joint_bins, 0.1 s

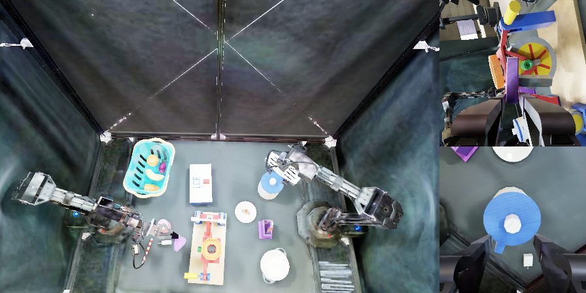R joints -37 -17 24 0 81 97, 159 -248 191, 2 2 -100, 69 73 3, 51. L joints -10 -35 70 27 -18 75, -86 154 181, -31 -89 -32, 25 25 -94, 13. Camera -229 5 1247, 44 -1 -90, 2 -100 2

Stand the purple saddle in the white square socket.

128 128 128 128 128 128 215 135 134 128 128 116 128 0
